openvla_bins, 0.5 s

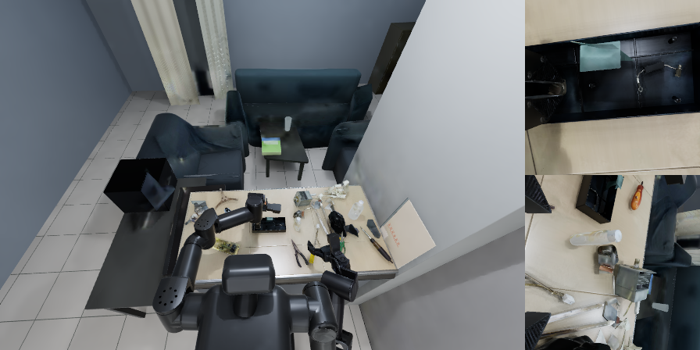R 291 336 1127, -21 -23 95, 96 -22 15, 103. L -27 310 1285, -1 73 69, -9 68 -72, 14. Camera 1208, -1 -64 -77

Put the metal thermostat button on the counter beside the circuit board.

128 128 128 128 128 128 255 128 119 117 128 128 128 3
